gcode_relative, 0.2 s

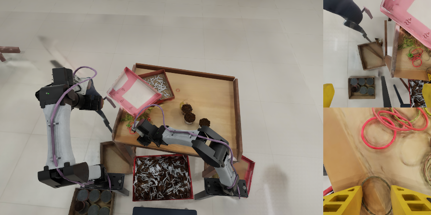R 240 134 14, 27 47 -84, 87 -50 0, 30. L 276 358 296, 45 -1 -89, -1 -100 1, 94. Camera -121 27 957, 51 1 -86, 5 -100 2

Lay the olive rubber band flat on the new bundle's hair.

T1 G91 G1 X-0.9 Y-0.5 Z0.1 A-0.3 B-0.1 C0.0 S26.9
